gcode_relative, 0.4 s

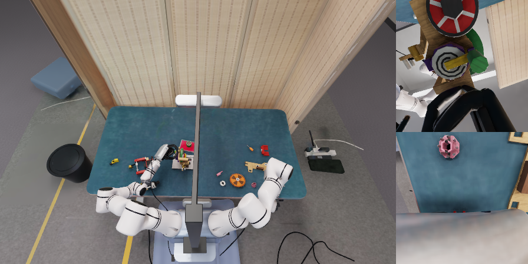R 275 -475 57, -4 -3 -100, 99 -14 -3, 40, tips -26 92 126, -43 124 147, -35 73 84, -48 74 69, -61 80 56. L 414 99 193, -5 -99 9, 95 -2 31, 0, tips 21 96 104, 51 104 132, 44 73 82, 57 75 69, 70 80 55. Camera -156 -2 1303, 54 -1 -84, -1 -100 1

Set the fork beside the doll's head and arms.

T1 G91 G1 X-4.9 Y-19.6 Z-3.5 A-3.9 B-0.3 C1.4 S37.7
